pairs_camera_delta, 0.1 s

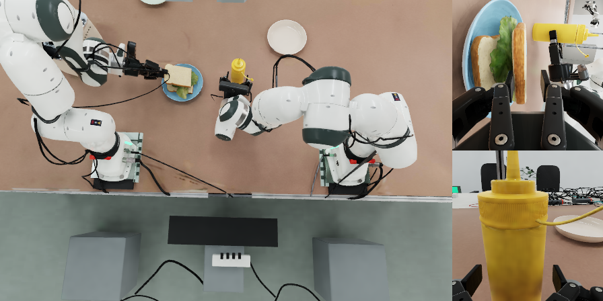R 56 -359 1205, 20 -88 44, 98 20 -4, 88. L -282 -354 1180, 94 10 32, 34 -20 -92, 35. Camera 1172, 0 -21 -98

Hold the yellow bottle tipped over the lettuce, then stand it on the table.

R: position x=+2 y=+1 z=-2 grip=+1 | L: position x=-2 y=-1 z=-1 rotation rx=+0.5 ry=-0.5 rz=+0.0 grip=+1
